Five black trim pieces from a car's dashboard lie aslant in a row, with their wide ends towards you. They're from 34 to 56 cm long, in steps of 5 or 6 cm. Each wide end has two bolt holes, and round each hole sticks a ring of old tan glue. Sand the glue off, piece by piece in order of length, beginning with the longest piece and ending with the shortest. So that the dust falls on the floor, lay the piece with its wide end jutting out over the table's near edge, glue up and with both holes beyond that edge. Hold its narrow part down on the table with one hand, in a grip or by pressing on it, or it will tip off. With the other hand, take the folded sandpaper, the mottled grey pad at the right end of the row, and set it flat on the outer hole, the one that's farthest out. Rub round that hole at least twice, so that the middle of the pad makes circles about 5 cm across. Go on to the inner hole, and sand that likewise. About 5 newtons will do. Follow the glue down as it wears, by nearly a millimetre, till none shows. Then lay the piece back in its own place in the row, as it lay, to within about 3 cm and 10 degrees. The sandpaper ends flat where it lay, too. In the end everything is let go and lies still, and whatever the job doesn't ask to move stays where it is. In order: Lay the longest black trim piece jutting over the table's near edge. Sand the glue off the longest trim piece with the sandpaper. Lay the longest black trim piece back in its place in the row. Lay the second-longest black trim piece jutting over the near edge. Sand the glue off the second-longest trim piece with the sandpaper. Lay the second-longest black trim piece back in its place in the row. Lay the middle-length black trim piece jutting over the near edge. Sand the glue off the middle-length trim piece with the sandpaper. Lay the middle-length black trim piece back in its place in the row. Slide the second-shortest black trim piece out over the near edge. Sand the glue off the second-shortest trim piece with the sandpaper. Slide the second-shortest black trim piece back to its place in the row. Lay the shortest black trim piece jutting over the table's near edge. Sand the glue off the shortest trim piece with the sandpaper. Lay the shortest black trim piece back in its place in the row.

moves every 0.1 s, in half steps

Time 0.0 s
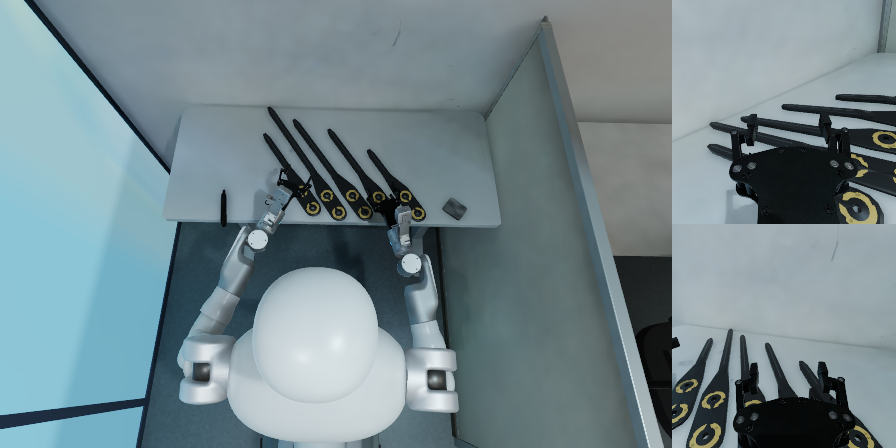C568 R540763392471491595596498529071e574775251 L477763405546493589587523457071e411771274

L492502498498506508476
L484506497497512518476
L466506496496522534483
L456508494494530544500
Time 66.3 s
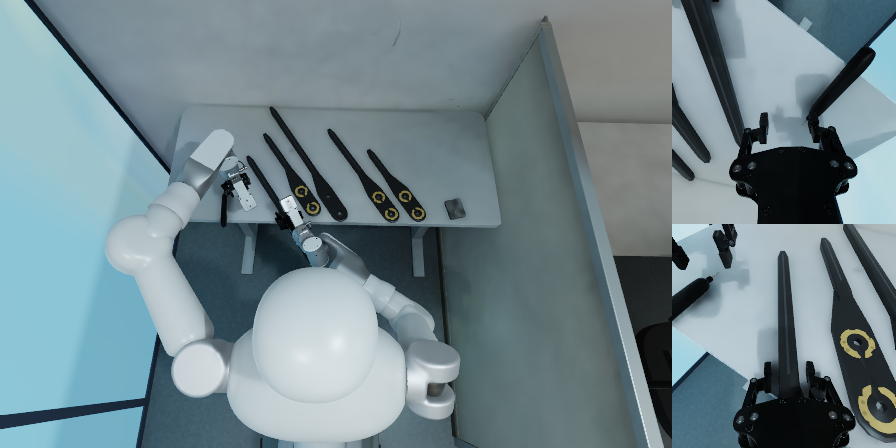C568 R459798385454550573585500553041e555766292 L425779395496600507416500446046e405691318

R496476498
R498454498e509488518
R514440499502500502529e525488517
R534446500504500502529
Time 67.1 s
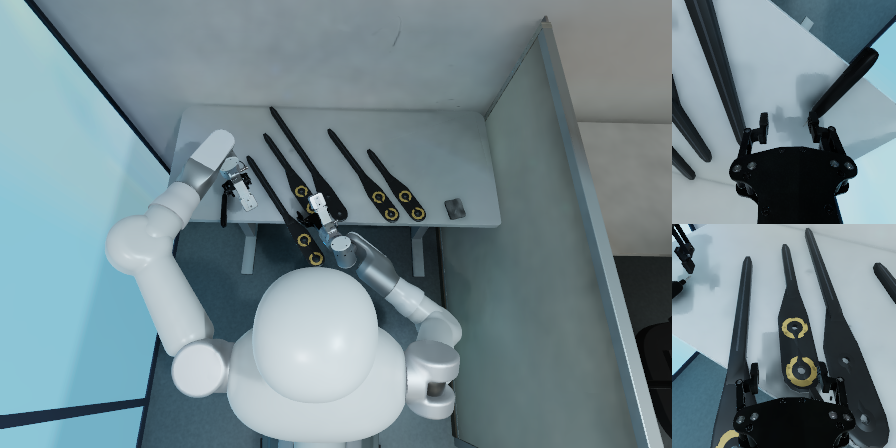C568 R485789384459550576588499548070e576765286 L426780395496600508416501446046e405691318

R640494491502508502500 L560520501504500494500
R638494489502506502500 L586530502504500492500
R640496491502508502500 L596536501504502492500
R638496489502508502500e581468432 L598536501506502492500
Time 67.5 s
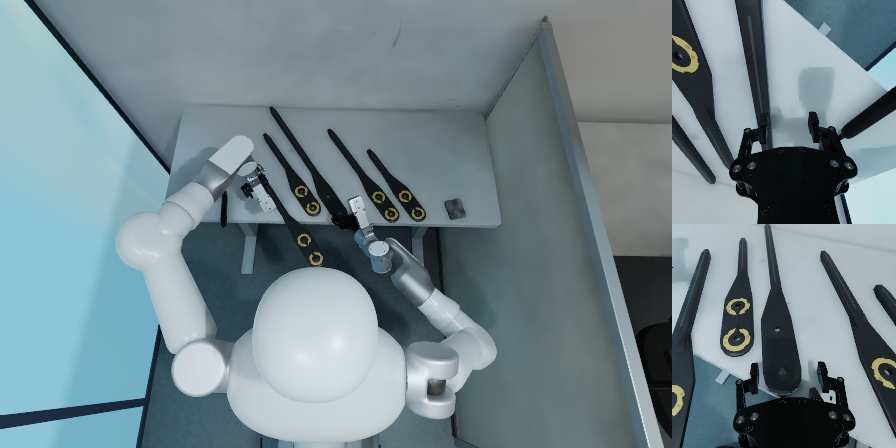C568 R511789383462549579590499543070e593760276 L440784397501599511416506446046e409693321

R638496489502506502500e575462430 L574528499504500494500
R640496491502508502500 L550520498502500496500
R640498491502508502500 L524510499
R640498491502508500500 L510506498
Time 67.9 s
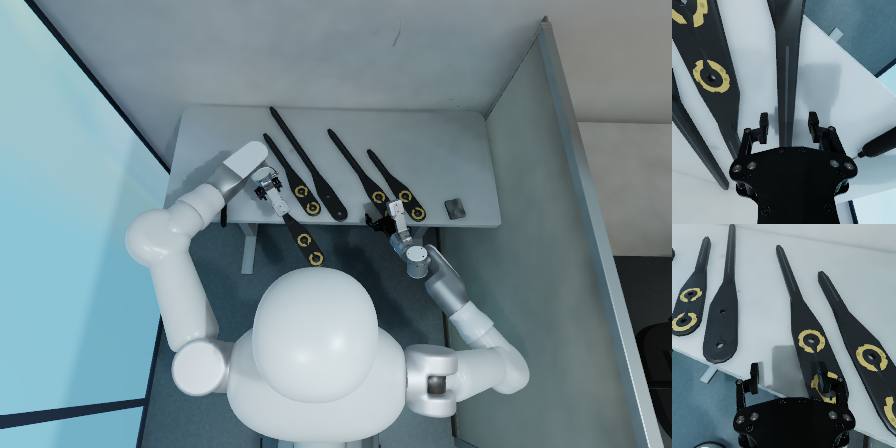C568 R544788381467547582593500538070e610749262 L451788397504599513417510446046e413694323

R642500491500508500500
R642502491500508500500
R644502491502508500500
R642502491502508500500
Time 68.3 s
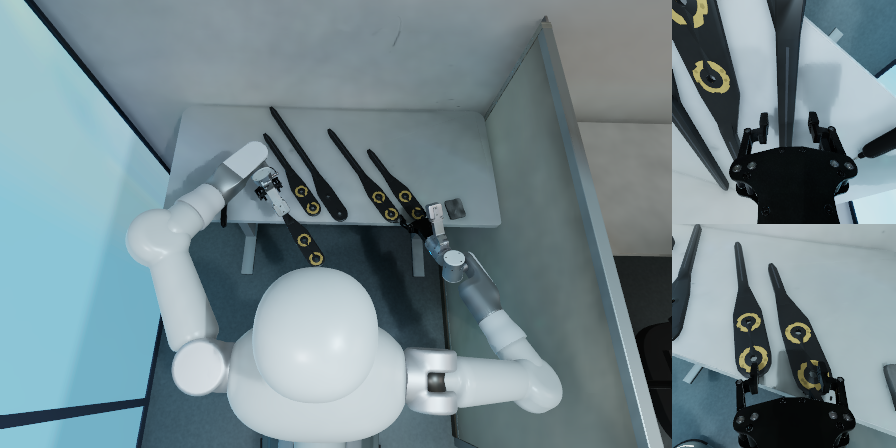C568 R573788380472546584595500532070e619735253 L451788397504599513417510446046e413694323

R644504491500508500500
R642502491500508500500
R640502491500508500500e511466483
R634502492500508500500e505480488
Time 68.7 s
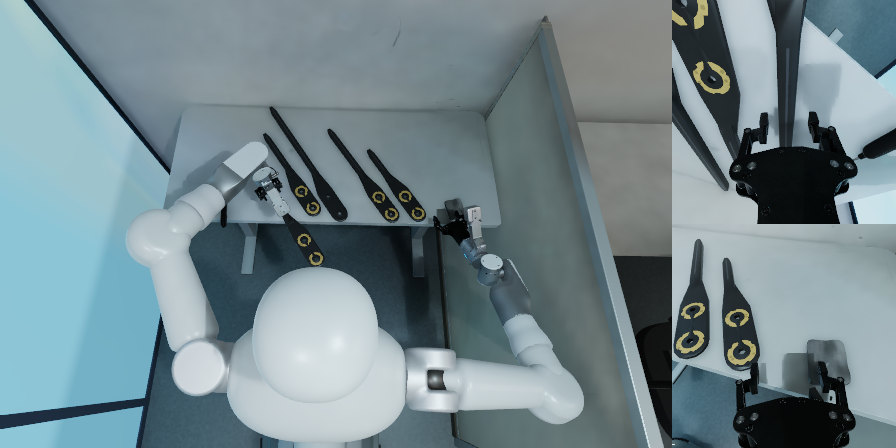C568 R602788378476546586596500527070e623725250 L451788397504599513417510446046e413695323

R600502493502506500500
R570502497
R528502499
R506498502
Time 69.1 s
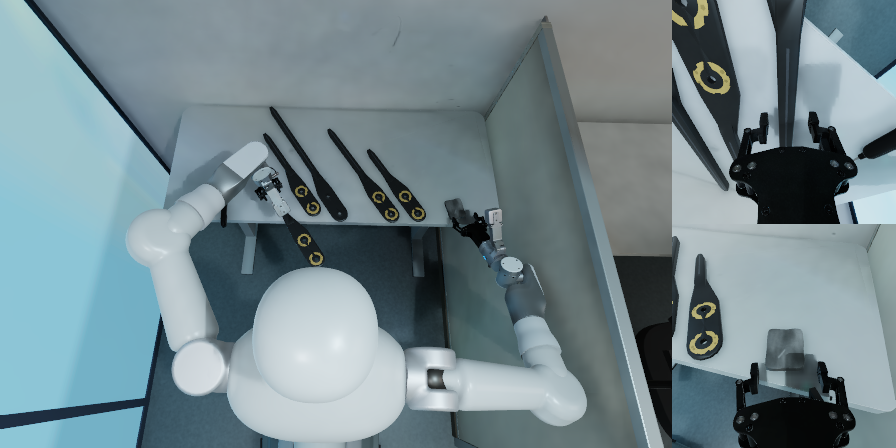C568 R615789378479546586597499524070e623724249 L451788397504599513417510446046e413695323

R492496502
R492496502
R492498500
R494498500
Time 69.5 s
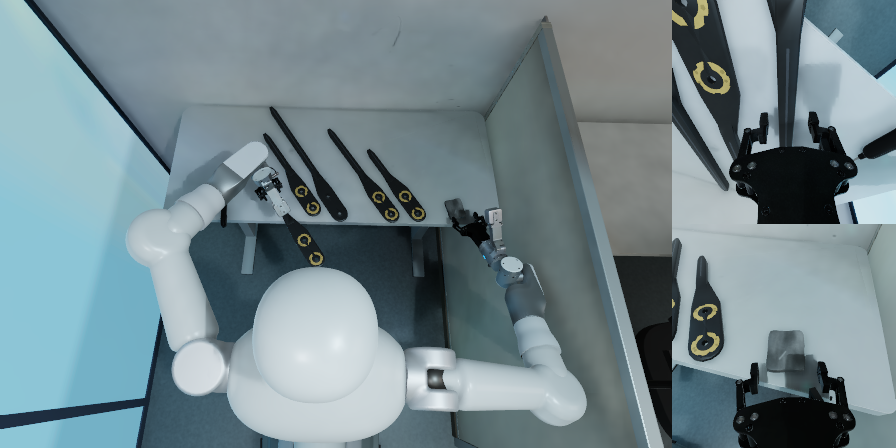C568 R614788378478545586597499525070e623724249 L451788397504599513417510446046e413695323

R494500500
hold
hold
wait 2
R497506516500504502500 L502512502500502500492
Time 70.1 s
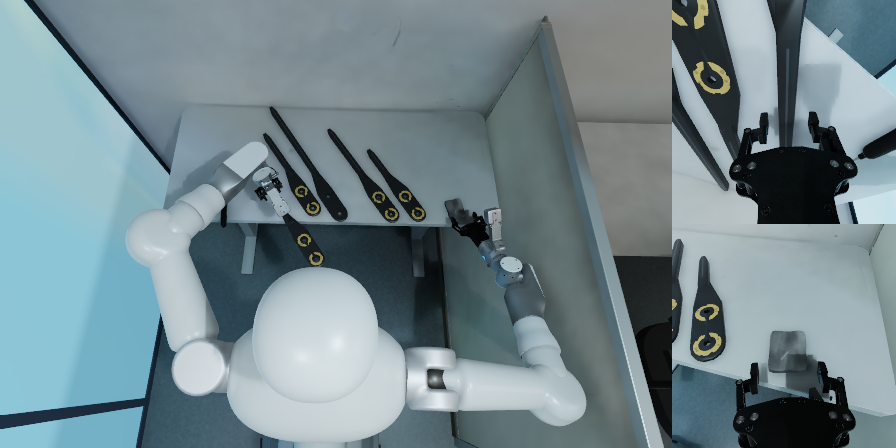C568 R614789378478545586597500525070e622725250 L451789397504599513417511446045e413695323

R492510534502504502500 L504526504500502500492
R489516555504506502500 L504536504498502500494
R489516569506508502500 L502540502
R491520557506508502500 L500534502
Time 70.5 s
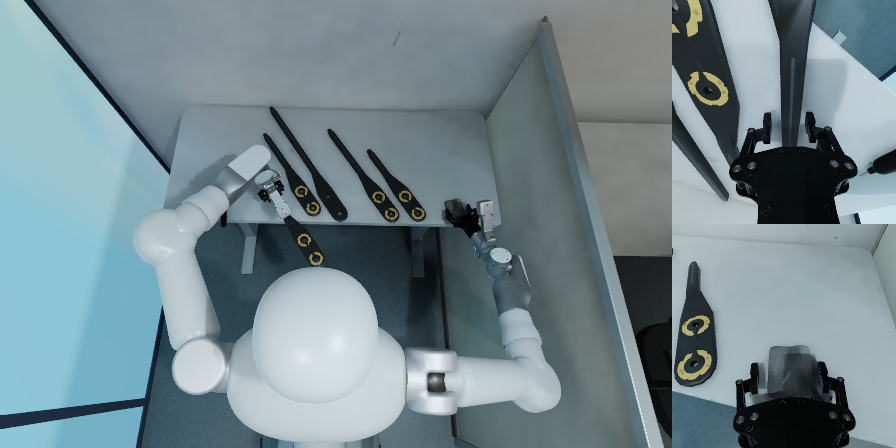C568 R611793388480543588598500522070e618737255 L453795397505599513416511446039e415698324

R496520540504506500500 L498530500
R501526524 L496518500500500502473
R501526518 L496508500500500502473
R502518508 L496502502502500502481
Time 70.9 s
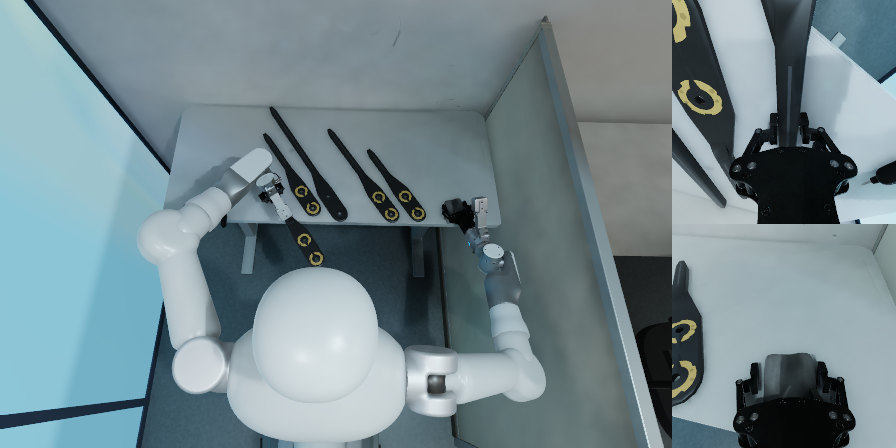C568 R610797393482542589598500520070e615742259 L453798397505599512416511446025e416700324

R500506502 L498500502502500502488
R502502500500500500470 L498500500500500500488
R502502500500500500470 L498500500500500500488e494508498
R502504500498500500480
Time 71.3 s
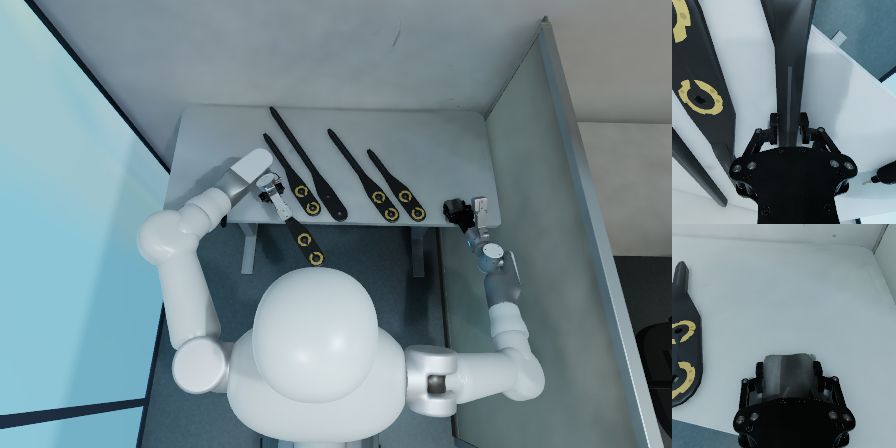C568 R610797393482542589598500520059e614743260 L453798397505599513416511447024e415701324

R500504500498500500483
R500504498500500500483
R500504498500500500483
hold
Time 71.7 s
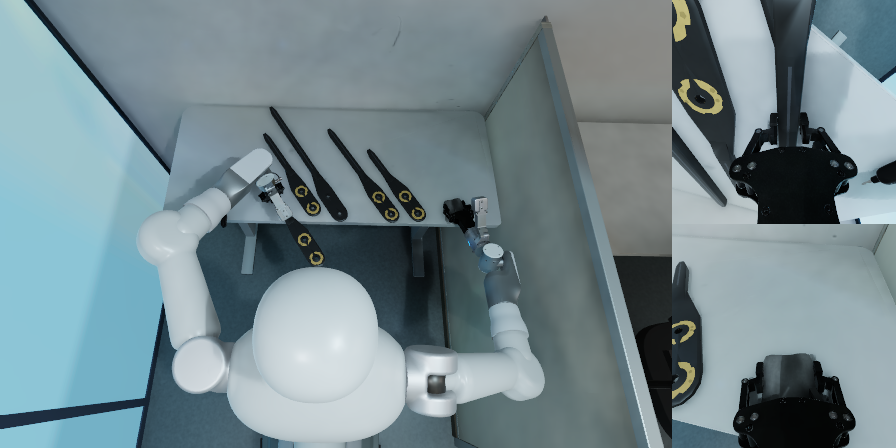C568 R610797394482542589598500520058e614743260 L453798397505599513416511446024e415701324

hold
hold
R500482498 L498502500
R500462500
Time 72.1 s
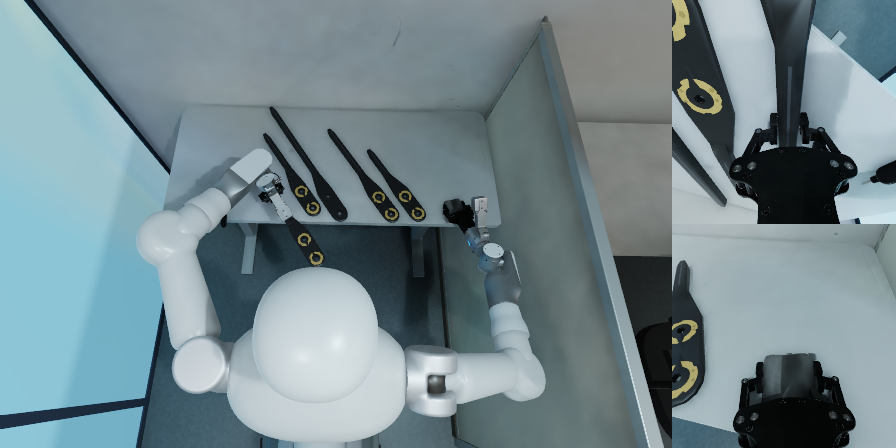C568 R610796393482543588598500520058e615742259 L453798397505599513416511446024e415701324

R490446496502498500490
R478440493
R441462479502492500490
R408480468502486500490
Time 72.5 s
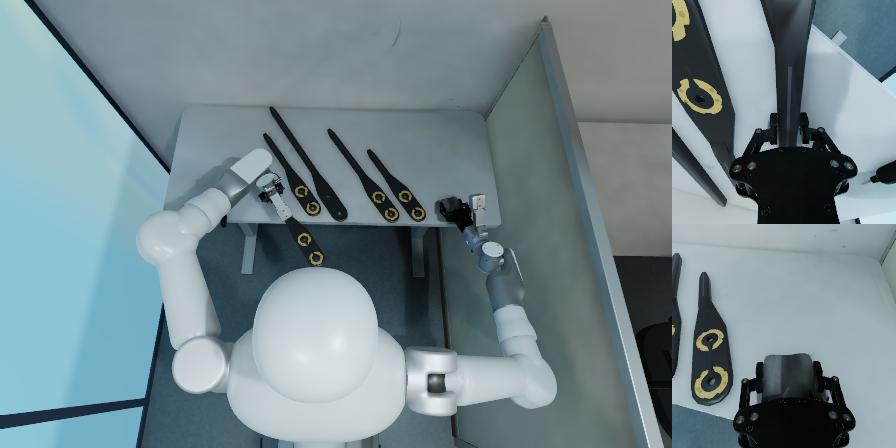C568 R601789390478543588597501524058e618737256 L453798397505599513416511446024e415701324

R384492457502482500490
R376492454502480500490
R372492452502480500490
R372494452502480500490
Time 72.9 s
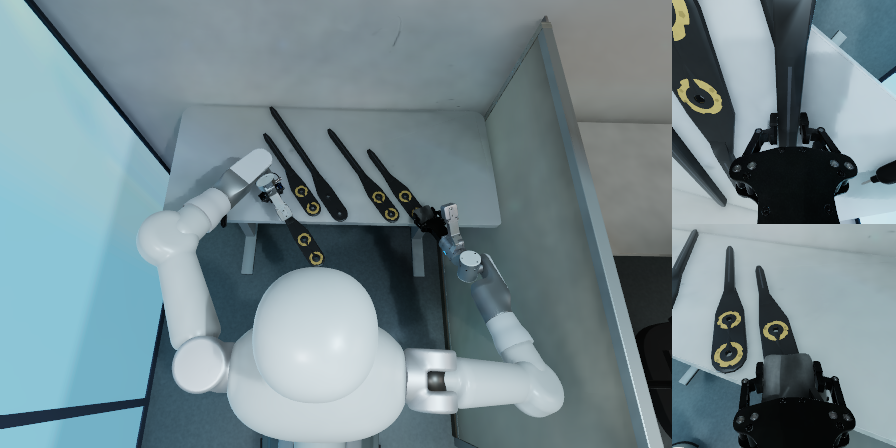C568 R577789380467543584593500537058e619736252 L453798397505599513416511446024e415701324

R369492450502480500490
R369494450502482502490
R368494452502480502490e484532493
R368494452502480502490e480540497
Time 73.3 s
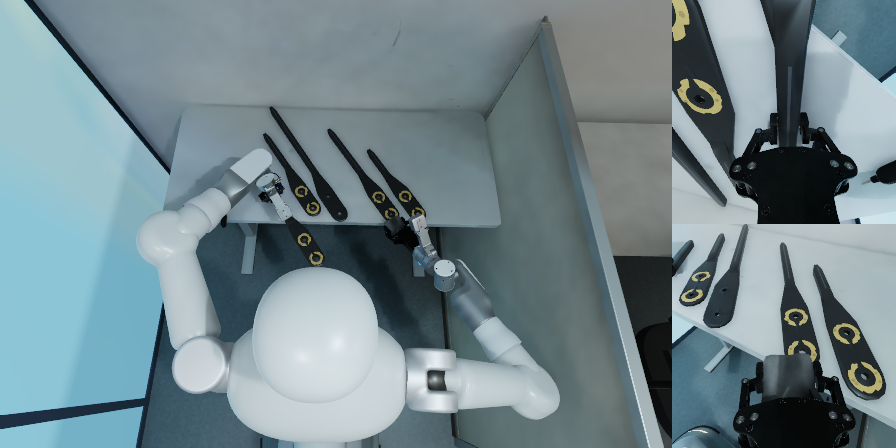C568 R551789370456543579587500549058e617740251 L453798397505599513416511446024e415701324

R370490454502482504490
R370490452502482502490
R370488454504482502490
R368488452504480504490
